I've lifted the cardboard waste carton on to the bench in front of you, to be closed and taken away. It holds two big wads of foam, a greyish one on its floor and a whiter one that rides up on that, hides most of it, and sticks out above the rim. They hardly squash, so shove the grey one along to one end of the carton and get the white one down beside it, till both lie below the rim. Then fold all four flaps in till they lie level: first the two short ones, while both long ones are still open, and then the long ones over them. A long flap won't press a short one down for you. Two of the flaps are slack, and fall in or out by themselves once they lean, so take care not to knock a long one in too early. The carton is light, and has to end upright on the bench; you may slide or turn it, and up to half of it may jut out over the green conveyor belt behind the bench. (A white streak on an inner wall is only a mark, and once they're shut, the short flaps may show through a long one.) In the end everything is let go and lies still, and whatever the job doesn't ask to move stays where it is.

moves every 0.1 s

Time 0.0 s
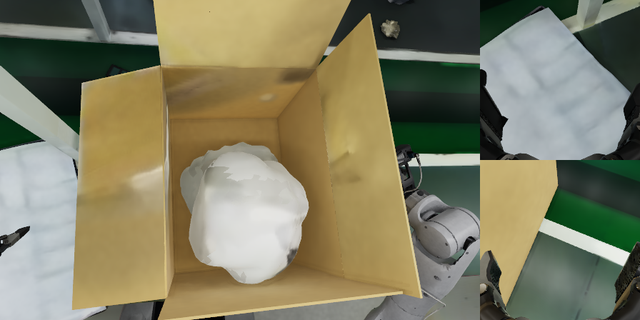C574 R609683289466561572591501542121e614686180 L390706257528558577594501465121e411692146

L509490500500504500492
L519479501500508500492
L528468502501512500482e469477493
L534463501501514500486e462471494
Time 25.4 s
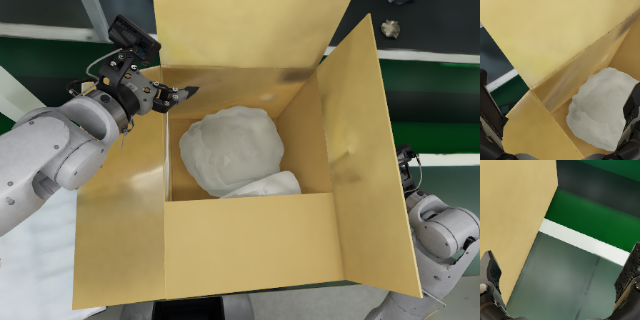C574 R609683289466561572591501542121e614686180 L487634322553536576582501442120e402595215

L498498514501497499500
L499499511
L500499509500498499500
L500499507
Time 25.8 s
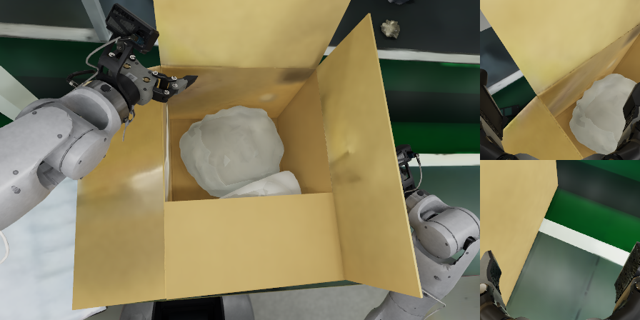C574 R609683289466561572591501542121e614686180 L486633327551535579584501446120e404595217

L501499506500499499500
L500499507
L500499506501499500500
L500499506
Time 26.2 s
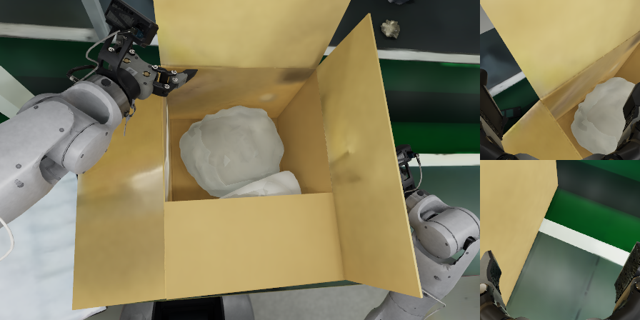C574 R609683289466561572591501542121e614686180 L486632329550534580585501447120e405596218

L501500503
hold
hold
hold
L500503514500499499500
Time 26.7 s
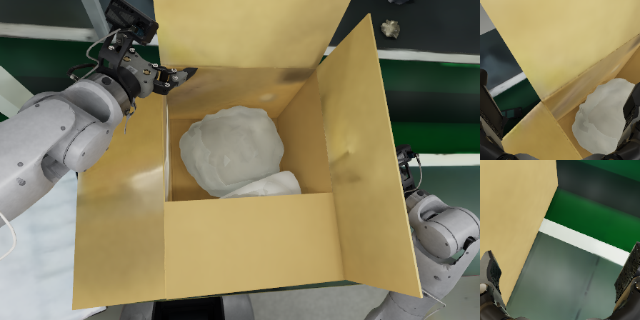C574 R609683289466561572591501542121e614686180 L486632330549534580585501447120e406596219

L499504528501499498500
L498507535501498498500
L498507536501498498500
L500506533501499498500
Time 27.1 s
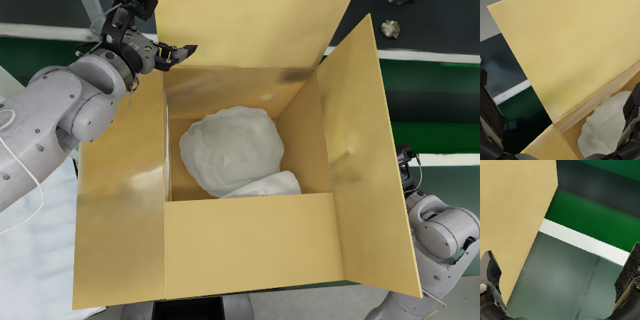C574 R609683289466561572591501542121e614686180 L485634345549531581586500449120e414601226

L511505527
L523505521
L530503510
L528502503
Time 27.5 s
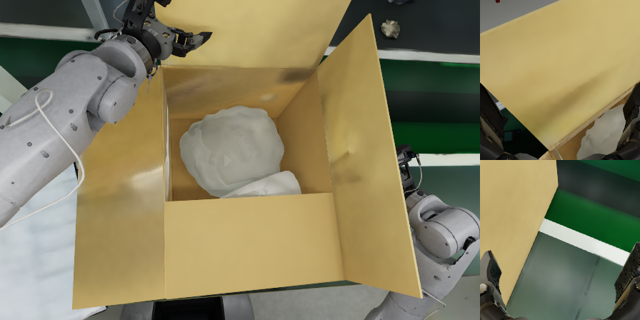C574 R609683289466561572591501542121e614686180 L493636352548530582586500450120e423605232

L523501501
L524501499
L521502499499502500500
L521502499
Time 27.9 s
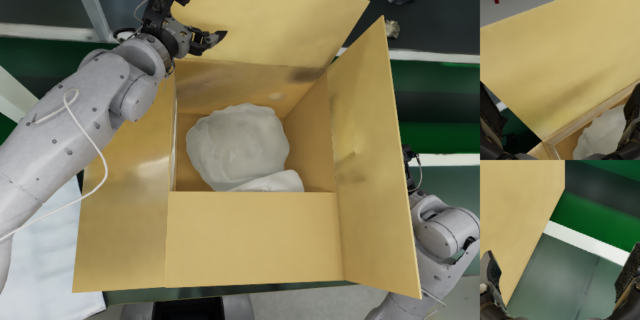C574 R609683289466561572591501542121e614686180 L500635353548530582586500449121e428605233

L514500488499505500500
L508498476498507501500
L503495468497508502500
L503492464497509502500
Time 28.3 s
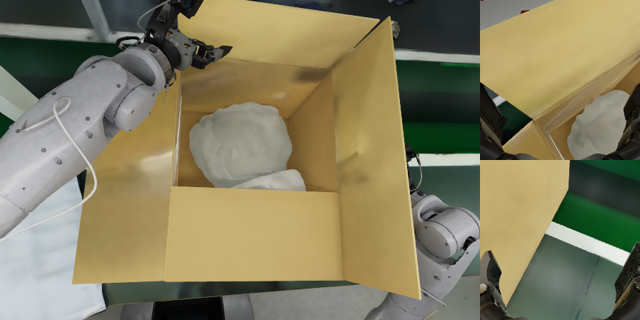C574 R609683289466561572591501542121e614686180 L503635344555534576581499442121e424602231

L502492472498507501500
L501494472498507503500e481493490
L500496465496509504500
L502494471497507502500
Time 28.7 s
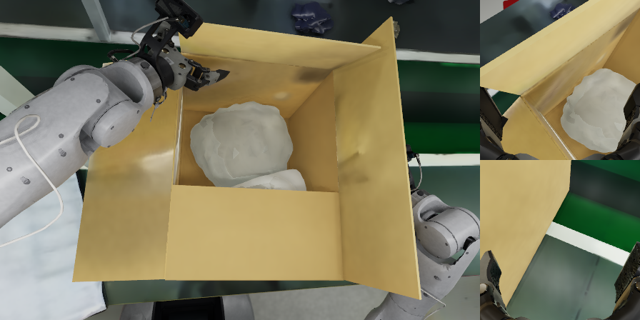C574 R609683289466561572591501542121e614686180 L503634331561540568575499434121e416599226

L501496472497506503500
L501503465495508505500
L501502472497507504500
L501504473497506503500
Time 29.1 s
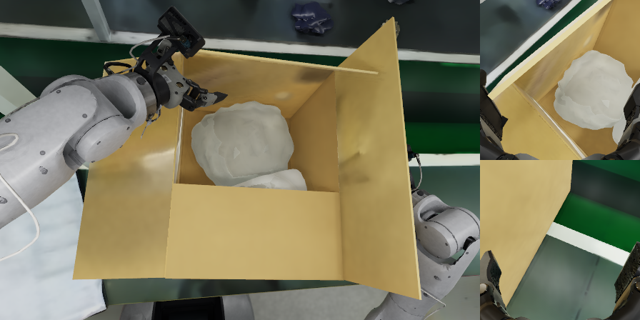C574 R609683289466561572591501542121e614686180 L503636320564548560569499427121e411596222

L500510467495507505500
L501508472496506504500
L503510474496506503500
L504517471494506504500
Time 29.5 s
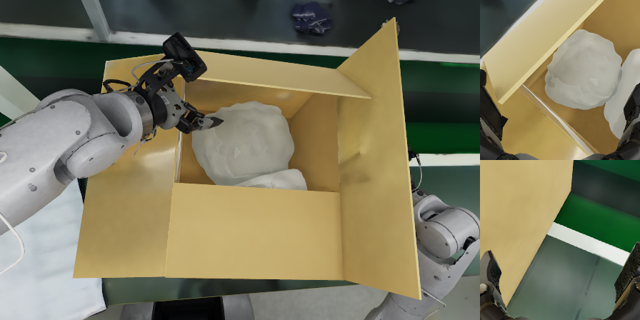C574 R609683289466561572591501542121e614686180 L502641309565556552563498422121e408594219

L505514475494505503500
L505517478494505503500
L505523477494506504500
L505521480495506503500
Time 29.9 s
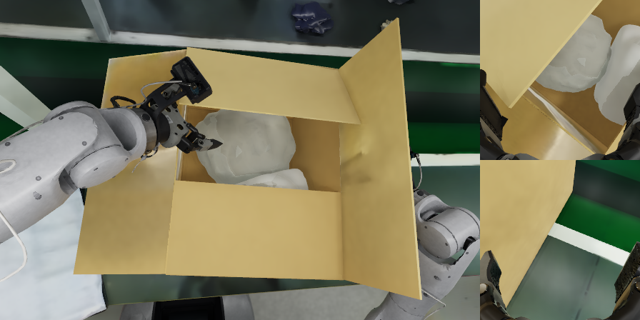C574 R609683289466561572591501542121e614686180 L504649301565563543558495419121e408595219

L506524482495505504500
L506530481494505505500
L505523484495504503500
L504520490496503502500
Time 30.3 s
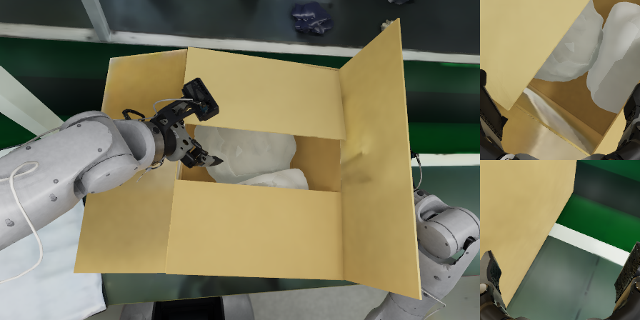C574 R609683289466561572591501542121e614686180 L506658295565568535554492416121e409596221

L502524494496502503500
L502529494495502504500
L502528494495502504500
L500517497497501502500
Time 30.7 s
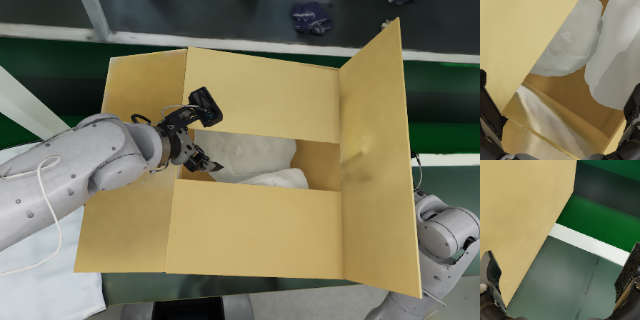C574 R609683289466561572591501542121e614686180 L507666294563572530552490415121e411598223

L499510497e499506503
L491501491500503499492
L482491487502505498492
L470478486505506495482
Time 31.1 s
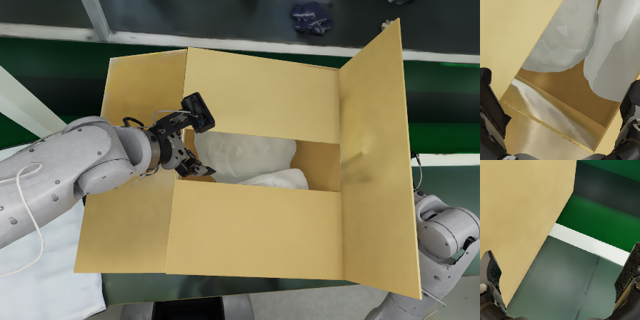C574 R609683289466561572591501542121e614686180 L502663290566570528546491412112e405599220

L465465486507506493486
L464475486506504493476
L467486486505504494483
L471494486503503495490
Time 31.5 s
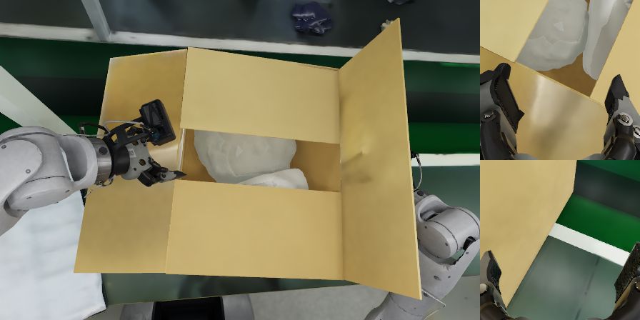C574 R609683289466561572591501542121e614686180 L490655284574562528539494408087e392601209

L471498487503502495480
L469502485503502495481
L467505485503501494489
L467504485503501494480
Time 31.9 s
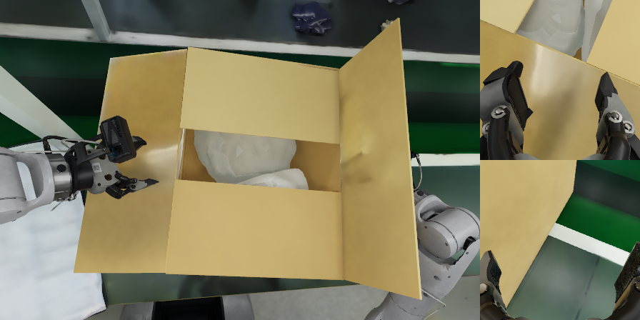C574 R609683289466561572591501542121e614686180 L478655278579555528536496407067e382608198

L467505485502502494482
L468504485503502494489
L467505486503501495480
L467506485502501495481
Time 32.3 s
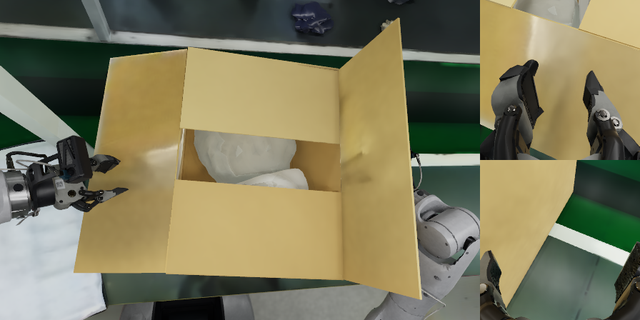C574 R609683289466561572591501542121e614686180 L464657272584548527532498405042e374617186

L468506486502501494489
L468510490502501494486
L467514494502501494488
L468515495501500495493
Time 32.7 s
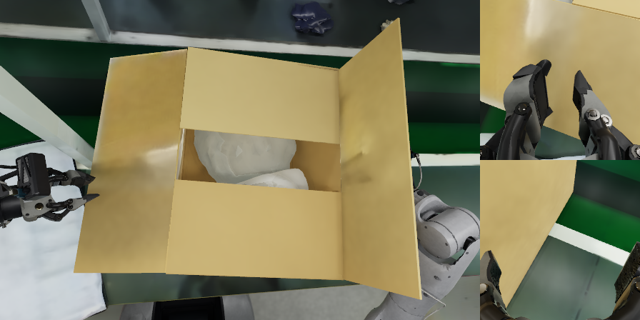C574 R609683289466561572591501542121e614686180 L450661266588539526528500404020e371626176

L469518498500500495491
L471520501502498495491
L480514501499500497494
L480513499498502497500
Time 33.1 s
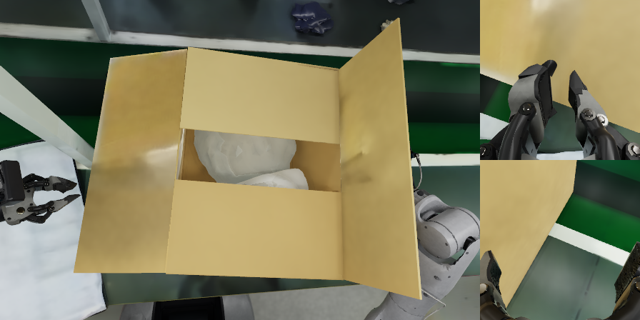C574 R609683289466561572591501542121e614686180 L441668266590534529531500405012e371628173

L474514500501504496495e508462523
L459523500501502497495e507475521
L457527500500500496500e505490519
L471533500499499497496
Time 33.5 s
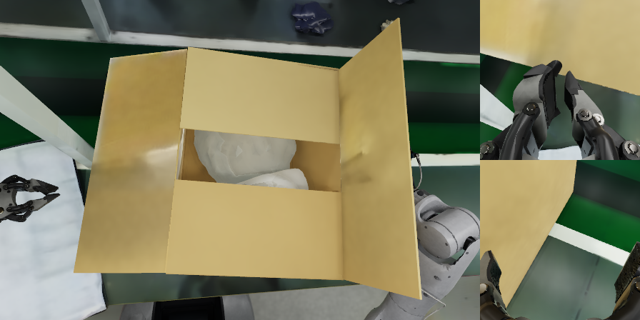C574 R609683289466561572591501542121e614686180 L429675266593525526526500404002e373619183

L482537500499500497500
L488531499499501497500
L496534499499500498500
L502536500e510508529
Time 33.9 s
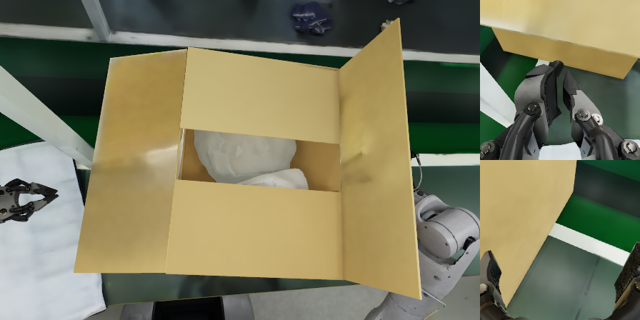C574 R609683289466561572591501542121e614686180 L426687266594521526527500404000e376621193

L505537498499500498500e510512528
L514533497
L522528497
L523520498
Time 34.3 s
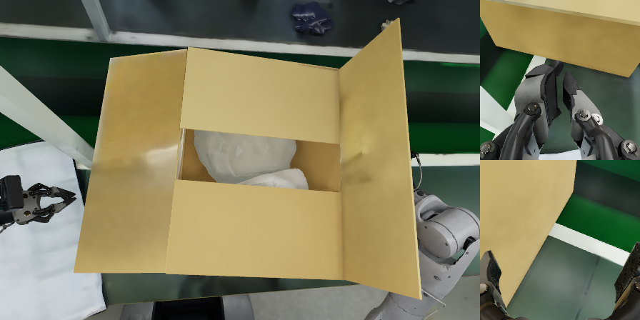C574 R609683289466561572591501542121e614686180 L432699266595520526527500404000e379625201

L521511498
L520505499
L518501499
L514500499
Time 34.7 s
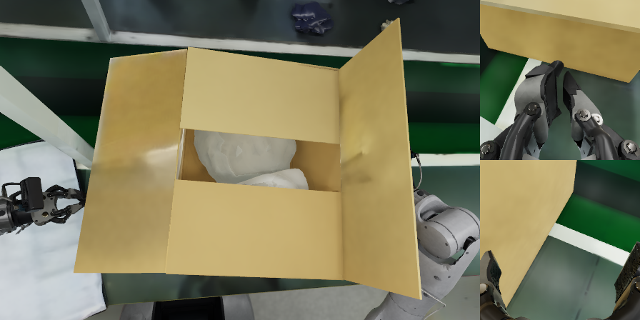C574 R609683289466561572591501542121e614686180 L439702266595520526527499404000e380626203

L511500500
L509499501
L508499501
L507500501
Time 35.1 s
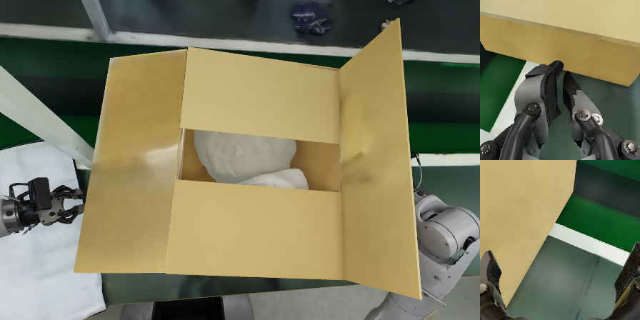C574 R609683289466561572591501542121e614686180 L442702266595520526527499404000e380625204

L507500501e505497507
L507500500e505496508
L505500499
hold
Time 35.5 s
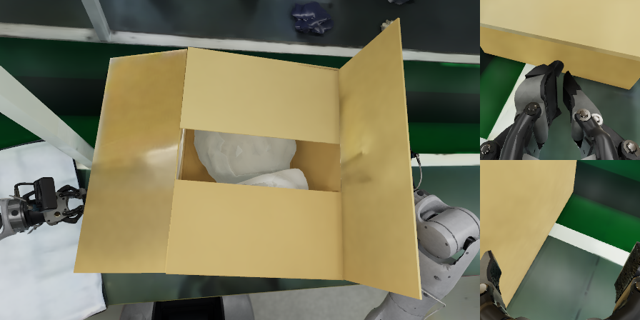C574 R609683289466561572591501542121e614686180 L445702266595519526526499404000e381624206

hold
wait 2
R500489497502496501484 L508497499501502499500
R501479494503491502484 L516493498501503499500
R505466492505487502465e526470494 L514482498
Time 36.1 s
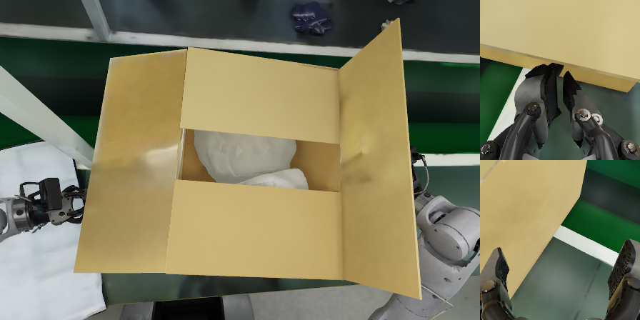C574 R608676287457557570586502551102e617683180 L448700265595519523524499403000e382623206

R506459491506485503473e532460492 L507472500501502500500
R509459489505485501460 L498464501
R508459489505484502472 L494462501
R502457489505484503461e523454498 L495455502
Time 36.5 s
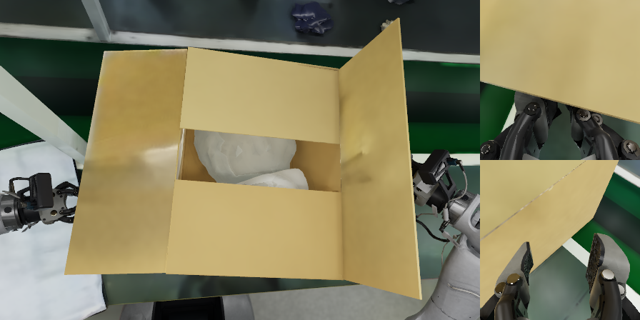C574 R608659283437547561570501571052e627668179 L448686265596519522522499403000e379617198

R497457490505485503474e522448495 L498450502
R488461488503484502466 L503446502
R482462488502483503478 L507446501501500501500
R477466490502485503475 L514448499
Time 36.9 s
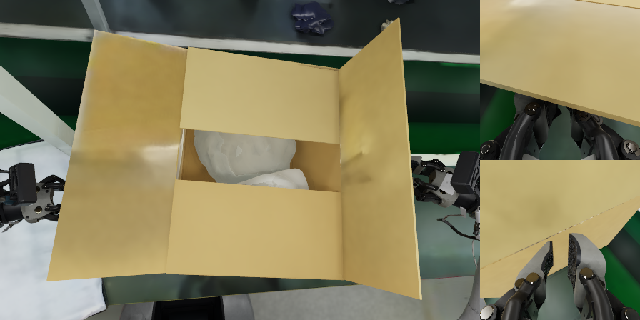C574 R601642277420539546550500587009e634650179 L450666265595521522523499403000e377610187

R474469492502487502485 L520450499502500501500
R469479496502490500500 L522460497501501502500
R468487499502493499500 L523466496
R469495499500495498500 L520474497500501502500e515470501
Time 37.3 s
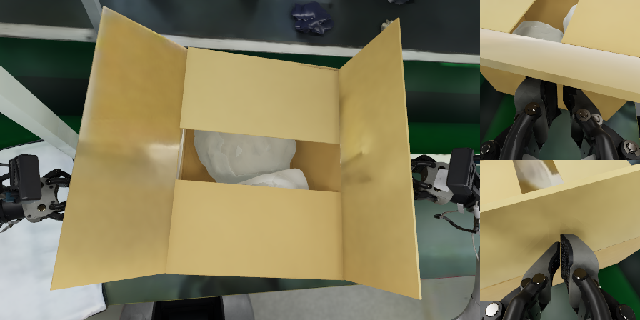C574 R591636276415538536539500592000e634646183 L458652265595522522523500403000e379602184

R469499500499496497500e498501510 L522477497500502503500e519468503
R465501501499495496500e497503514 L526477497499502504500
R468502501500495496500 L525479497500502504500
R468504501500496496500 L528482496500502504500
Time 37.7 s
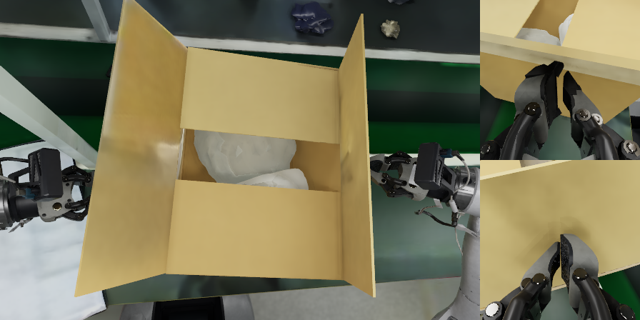C574 R577637276416544531534500594000e632648189 L468642264594527520521499402000e388588185

R467508502499496496500 L531484496500502504500
R469510501499496496500 L530486496500502505500
R471513501499496496500e498499509 L531489496500502505500
R471517501499496495500e498497507 L534491496500502505500e519485506
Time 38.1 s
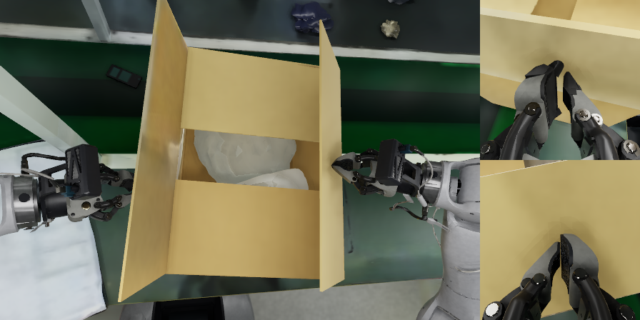C574 R565642277417550526530500595000e630650194 L481636263593533518520500402000e397579187

R476519501499497494500 L533493495500503504500e516489506
R477520500499497496500 L534497495499503504500
R477524500498497496500 L535503496499502506500
R479525500498497496500 L533504495499502506500
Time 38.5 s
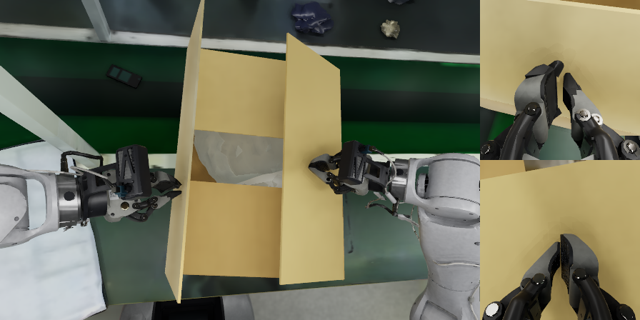C574 R557651278421557522527499596000e629652197 L495635262591539516517500401000e407573191

R482525500499497496500e499499503 L532508495499502505500e517495512
R486527500499498497500e501498500 L534512496500502505500e516498515
R491525499499498496500 L532511495499503504500
R493522499499498497500 L531514495499502505500
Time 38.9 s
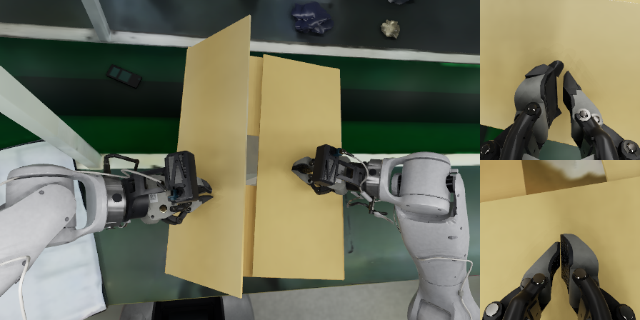C574 R552661278423561520524499597000e628653198 L507639261588545514515500401000e415571196

R493522499 L531517497499501505500
R494520499499499499500 L529518495499502504500e518501516
R497512498 L509509498500500502514e501503507
R498507498 L491499500499499500511
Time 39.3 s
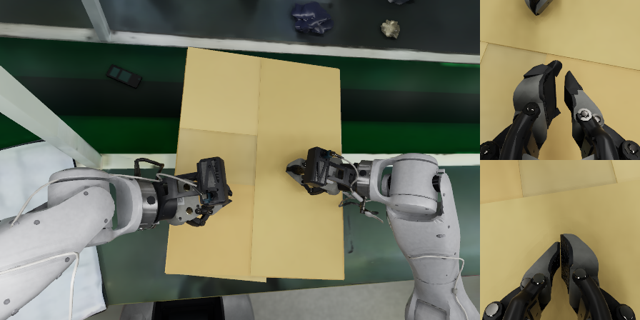C574 R550665278423561520524498597000e628654198 L514644260586550513515500401007e420571199

R503495498499500500528 L478494502500498500526
R508483497499501500528e504487498 L472493503500498501519
R518473499500503501540e507482494 L473493503500498501529
R525470500501504501540 L476494503500498500520e478506490
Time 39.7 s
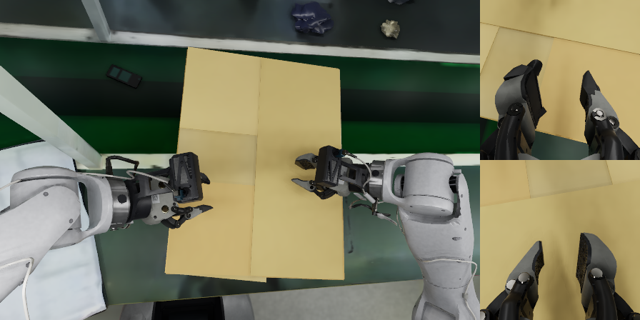C574 R553660277423560519524500597035e629651197 L505642261585551515517500401036e414571195

R524475501501504500534 L481495501500499500511e479508493
R527481500501504500540 L482494501500499500523
R533484499501505501532 L481493501500498500521
R536487499500506500519 L481493502500498500512
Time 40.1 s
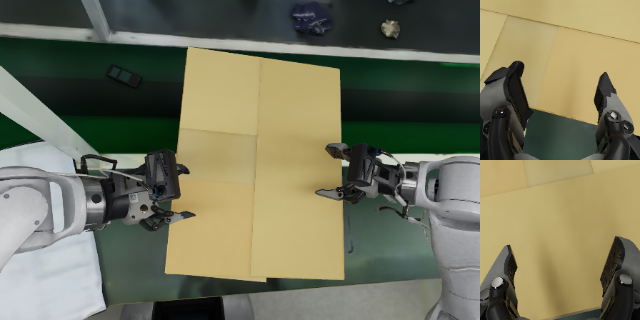C574 R566651276423559524530500595093e632645192 L496640262584551517520500402066e407573190

R535486499500505500529 L482492502500498500529
R533484499501505500525 L482490503500498500527e483507489
R531483499501505500515 L483489502500498500516e482509490
R520489499501503500500 L490492501
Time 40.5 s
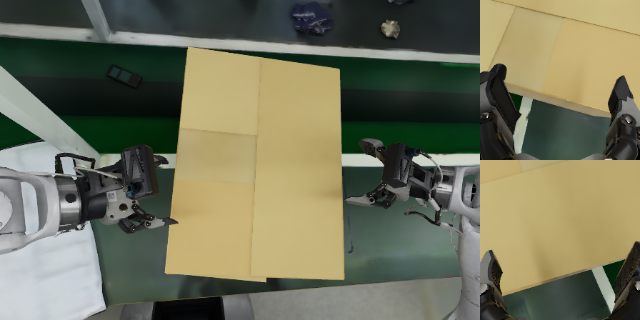C574 R577646276425559528535500594119e633642188 L490637262583552519522500402093e402575187

R514489500501503500500 L493493501501499500527
R512487500 L491495501500499500527
R512485500500502500500 L492494501500499500517
R508487501500502501500e501494499 L493496502e489508497
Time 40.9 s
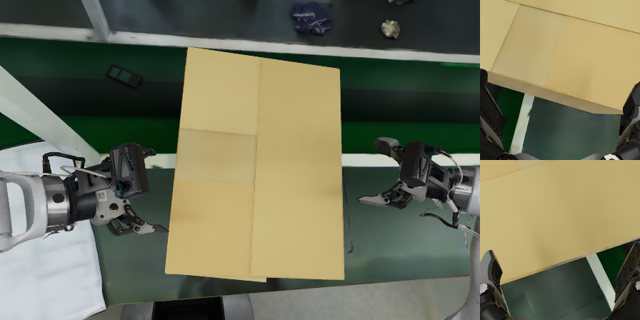C574 R582642275426560530538500593119e634641188 L487635262583552520523500403120e401575185

R506490500e501493497 L494496501e488509498
R507492500501502500500 L496495501
R506493500 L497497500
R506495500 L497497500
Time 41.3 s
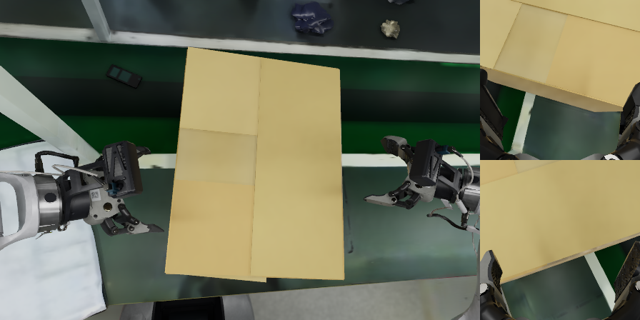C574 R584638276426559532539500592119e634639187 L485634263583552520524500403120e397578184

R506494500 L496497501
R505494500500501500500 L496497501500499500500e490508499
R504494500 L497498501e489509499
R503496500 L501498499
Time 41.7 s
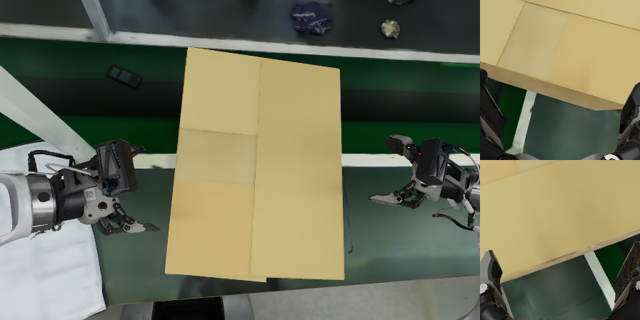C574 R585637276426559532540500592119e634638187 L483633263582553521525500403120e395580183

R502498500
hold
hold
hold
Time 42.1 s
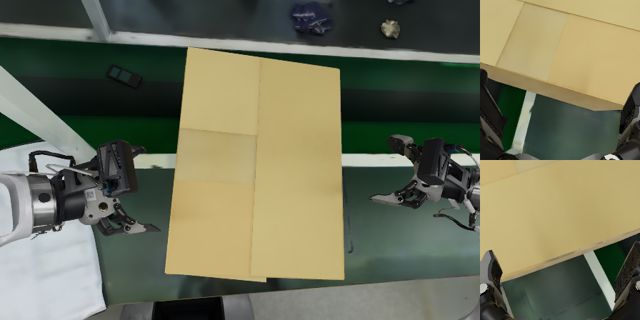C574 R586637276426559532540500592119e634637187 L484633263583552521524500403120e395580183

hold
hold
hold
hold
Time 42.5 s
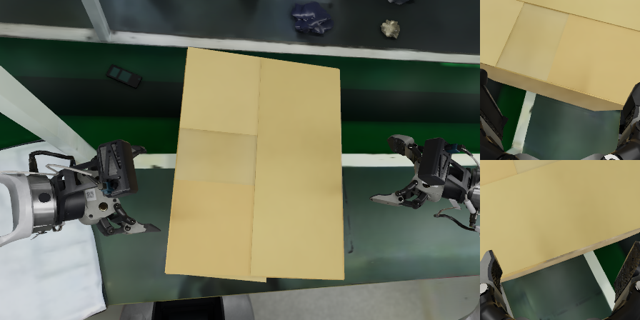C574 R586636276426559533540500592119e634637186 L484633263583552521524500403120e395580183

hold
hold
hold
hold
